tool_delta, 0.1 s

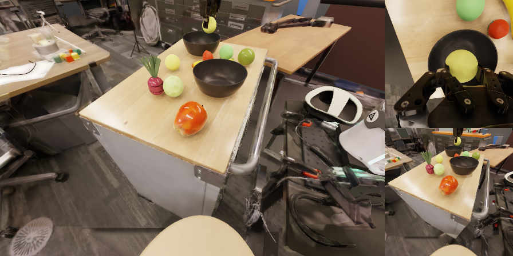R 68 195 763, -3 100 1, -54 -1 -84, 48. Camera 310, -1 75 67, 100 1 0

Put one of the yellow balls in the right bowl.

R441516532501504503460
